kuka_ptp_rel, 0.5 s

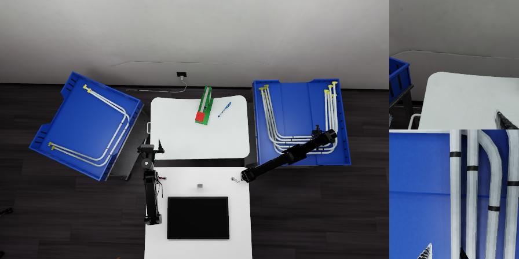R joints -64 148 124 -46 -9 28, 261 -816 66, 26 -26 -93, -96 0 -27, 24. L joints 6 -2 1 -7 9 -4, 244 295 224, 98 -7 -17, -6 -100 6, 88. Camera 6 3 1712, 20 1 -98, -3 -100 -2

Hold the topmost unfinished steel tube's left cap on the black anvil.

R: PTP_REL {A1 0.73, A2 12.25, A3 11.18, A4 1.69, A5 2.41, A6 1.33}
R: GRIP(23.7)
